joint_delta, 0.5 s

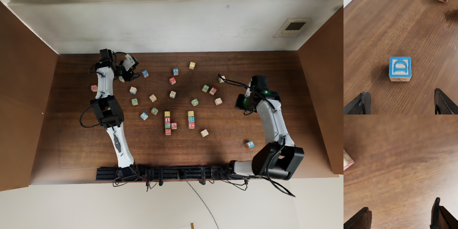R joints -10 91 71 -57 2 10, 331 -318 130, 22 -8 -97, -30 -95 1, 55. L joints 12 146 131 -54 44 63, 570 255 82, 39 -62 -68, -84 -54 2, 55. Camera 38 53 933, 30 0 -95, -1 -100 0

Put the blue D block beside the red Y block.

R500500500500500500501 L501506513494513506501
